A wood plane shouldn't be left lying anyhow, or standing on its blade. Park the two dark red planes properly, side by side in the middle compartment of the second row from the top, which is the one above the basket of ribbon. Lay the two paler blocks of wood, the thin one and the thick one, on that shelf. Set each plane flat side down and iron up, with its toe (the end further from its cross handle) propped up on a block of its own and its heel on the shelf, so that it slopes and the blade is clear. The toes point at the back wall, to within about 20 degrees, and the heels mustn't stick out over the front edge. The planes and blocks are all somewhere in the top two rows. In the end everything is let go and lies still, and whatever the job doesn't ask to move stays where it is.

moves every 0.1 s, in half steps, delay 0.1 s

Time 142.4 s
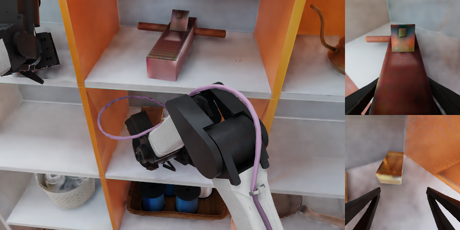C538 R514639402561539569576495435089 L413572401459546579589500546062

R544458495521466513483 L503500502503502500460
R543460502519464511483 L503500502501500498460
R540474520517466510490 L502500504
R537484534514468508500 L502502504
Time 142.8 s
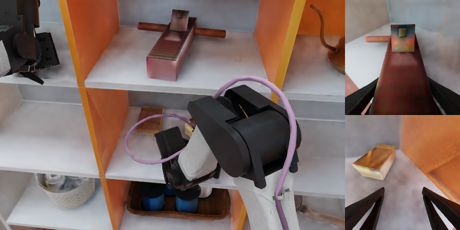C538 R526644395551542575584494446073 L413572401459545579589500546062

R516476542517474507500 L500500503
R509478559515478506500 L502476501503500500490
R511490570514482505500 L501452498506500502490
R493500567509488504500 L504434495509500504490
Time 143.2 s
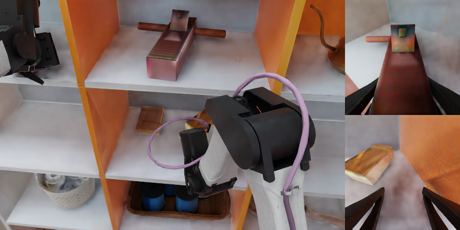C538 R532646399543543580589496455073 L413572401459545579589500546062

R475496561508494503500 L504414495514500505490
R452480554510490503500 L501418498516498505490
R446478547509484504500 L500420503519498504490
R448480541508480503500 L498426506521498505490
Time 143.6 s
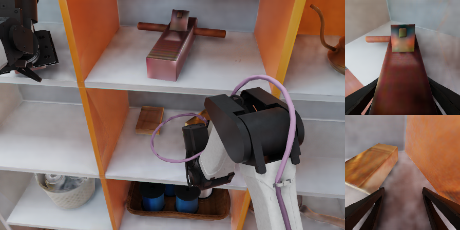C538 R531648407540542581590497457073 L413571399460548578589501545062

R454480543506478502500 L498426506521498505490
R456482547506476502500 L497424508524498505490
R456480550506474502500 L497424508524498505490
R458480551506474502500 L497428508522498504490
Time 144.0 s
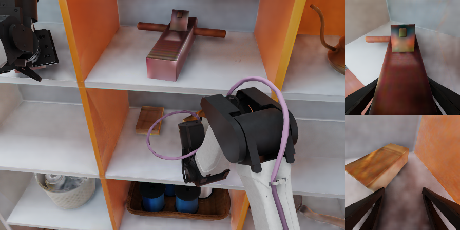C538 R526648412533542584594497465073 L414570399460548578589501545062

R462480552505474504500 L496440505519498504490
R465480554506474505500 L493456502514496505490
R471482553505474504500 L494474498509496504490
R475482554506474502500 L495486496505496504490
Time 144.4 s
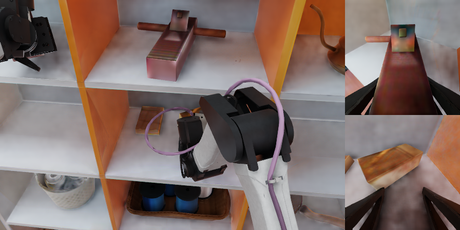C538 R521648418523543587597498476073 L414563400459542581589498545062

R478482553506476502500 L497494498
R480484550506476502500
R484484545505478504500
R487484538503482502500 L500506500
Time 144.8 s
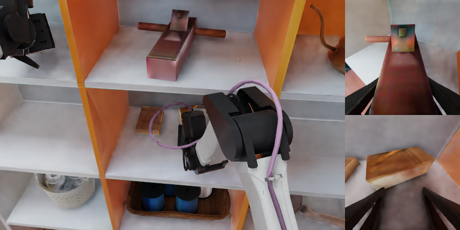C538 R518648424514543589599499486073 L413561400458539582588499547062

R491484533504488501500 L500506500
R490482530506494502500 L500506500
R493480530508498503500 L500506500
R496478529508500503500 L500506500
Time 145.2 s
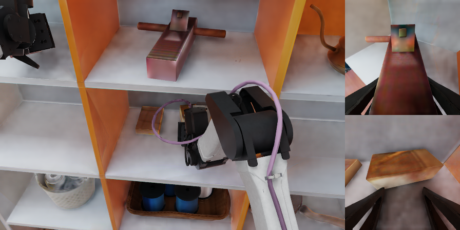C538 R518649428509543590600499490073 L413561400457539582588499547062

R497476530508500503500 L500506500
R500476527508500503500 L500506500
R501476523508500503500 L500506500
R501476518508500503500 L500506500
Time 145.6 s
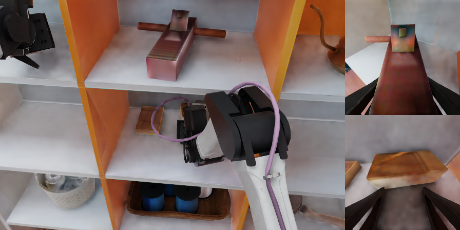C538 R517649430509543590600499490073 L413561400457539582588499547062

R501476516508500503500 L503506500
R501476516508500503500 L500506500
R501476516508500503500 L500506500
R501478516508500503500 L500506500
R501480513508500503500 L503506500
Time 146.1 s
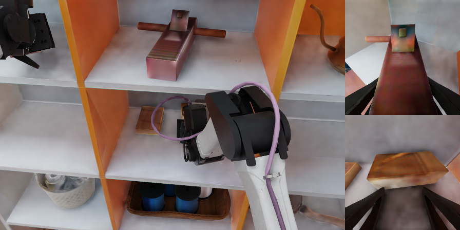C538 R517648431509543590600499490073 L413561400457539582588499547062

R501484508506500502500 L502506501
R499490504 L500506500
R498490503 L500506500
R499492502 L500506500
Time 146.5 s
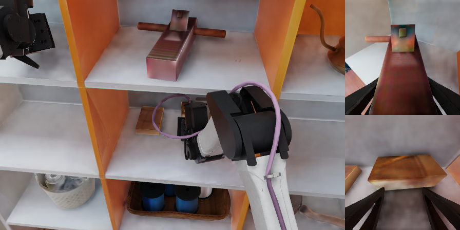C538 R517647432509542590600500490073 L413561400457539582588499547062

R499494502 L500506500
R499494502 L502504501
L502502501
hold
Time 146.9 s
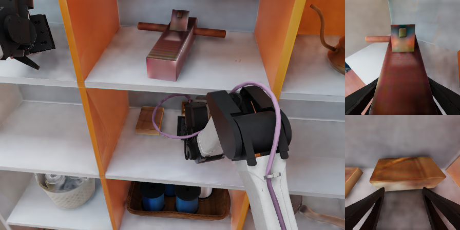C538 R517646432509541591600501490073 L413562400457540581588499547062

hold
R493490480498490499516 L509512474493512500490
R486480458495478496516 L518524446487522501490
R486478452494476495509 L519524440484524501490
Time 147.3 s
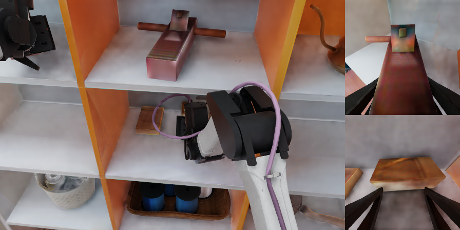C538 R517646432509540591600501490079 L413562400458540581589499546062

R485460447494472495500 L522512427489528502490
R482446447498470496500 L520502425492528501490
R481452431494466495500 L524508413490532503490
R485464447495472496500 L520510435489526502490
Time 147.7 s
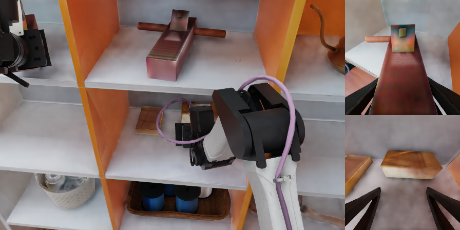C538 R516645424499545589600499502088 L417565389468544584594501535062

R484466444494472495500 L523512435490526500490
R484472434492470494500 L526518435490528500490
R484476417489466494500 L529526420487532501490
R485476432491472496500 L525522432489526502490
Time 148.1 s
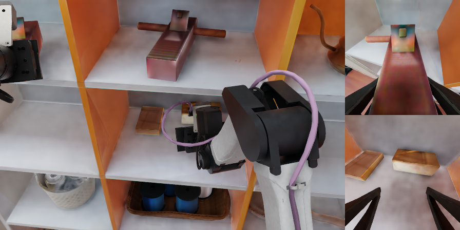C538 R514641414487548587599497517088 L420564376479546587598503522062

R485476432491470496500 L530518433490528500490
R486482425489468494500 L534520433491530498490
R488488409486466495500 L538528421488534499490
R487488423488470496500 L536526434488530499490
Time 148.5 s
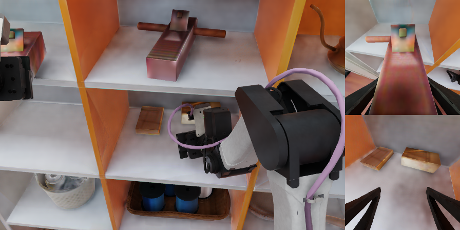C538 R512637405476550583596497529088 L422565364488547588599504512062

R486488421488468496500 L543526435491532498490
R484492414488466496500 L547528436491534498490
R486494398484464495500 L552534426491538498490
R487496416487470498500 L544528440492532497490
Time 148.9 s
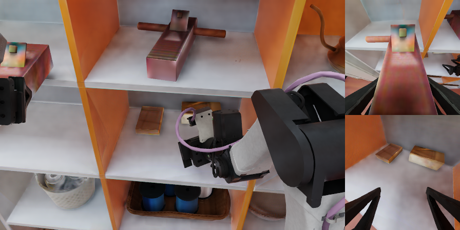C538 R511634395466553578591497542088 L427566353497547588600506500062

R487494413487468498500 L551530451492536497490
R487496403485464497500 L560534459491540496490
R487498389481462496500 L566542461489544494490
R485482389484458498500 L572544463489548494490
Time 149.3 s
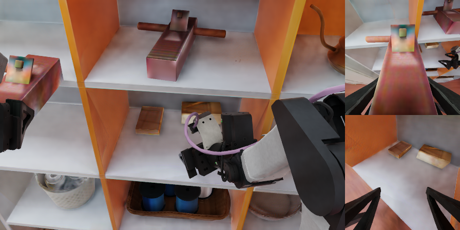C538 R510631385457555571584497554088 L432569344507547588599508488062

R485474389486454499500 L575544469489552494490
R486482398484456498500 L571538478490550493490
R487482393483454500500 L573544479489552492490
R486482388479452502500 L577548477487556491490
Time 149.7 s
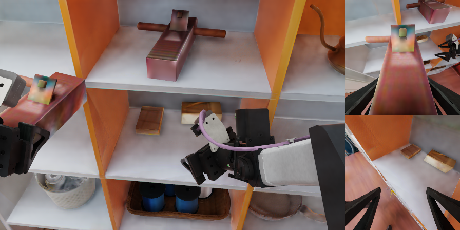C538 R510623375446555563574496567088 L439574339522550584595508470062

R486484401480458503500 L571540478487550491490
R487470403482456504500 L575544476486556489490
R486460401484452505500 L577546473485560487490
R488468414486462505500 L564540477485550487490
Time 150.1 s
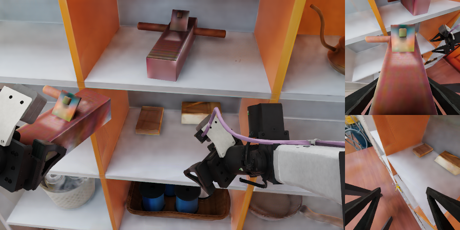C538 R510619365436559550561499579088 L446580337537553576587508452062

R487464406487460508500 L567540477485552487490
R484462397486456509500 L572536476488558486490
R486454391484454511500 L578542478489564484490
R484446387483452513500 L579546481490568483490
